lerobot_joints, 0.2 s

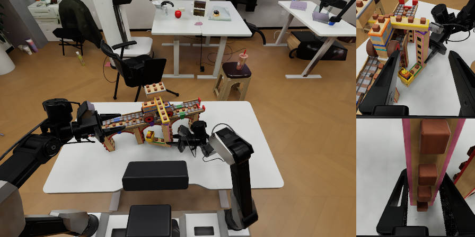R joints 25 123 -44 -50 49 -22, 347 -33 85, 22 94 -27, 97 -23 0, 31. L joints -10 82 -72 14 -51 21, 281 139 337, 41 -88 -22, -91 -42 -2, 56. Camera -86 -54 804, 62 -4 -78, -4 -100 1
{"right_j1.pos": 24.6, "right_j2.pos": 122.7, "right_j3.pos": -44.5, "right_j4.pos": -50.3, "right_j5.pos": 48.6, "right_j6.pos": -21.7, "right_grip.pos": 33, "left_j1.pos": -10.1, "left_j2.pos": 82.3, "left_j3.pos": -71.9, "left_j4.pos": 14.1, "left_j5.pos": -51.0, "left_j6.pos": 20.6, "left_grip.pos": 59}

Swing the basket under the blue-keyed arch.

{"right_j1.pos": 22.4, "right_j2.pos": 124.5, "right_j3.pos": -52.9, "right_j4.pos": -37.0, "right_j5.pos": 56.3, "right_j6.pos": -29.8, "right_grip.pos": 30, "left_j1.pos": -10.1, "left_j2.pos": 82.3, "left_j3.pos": -71.9, "left_j4.pos": 14.1, "left_j5.pos": -51.0, "left_j6.pos": 20.6, "left_grip.pos": 60}
